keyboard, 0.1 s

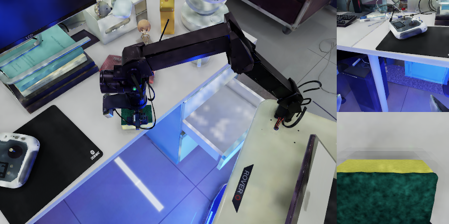R -98 688 413, -7 100 0, -10 0 99, 56. L -98 603 16, -90 19 40, 42 8 90, 87. Camera 724, 0 85 53, 100 0 0

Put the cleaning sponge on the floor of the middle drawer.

R> r7 x41
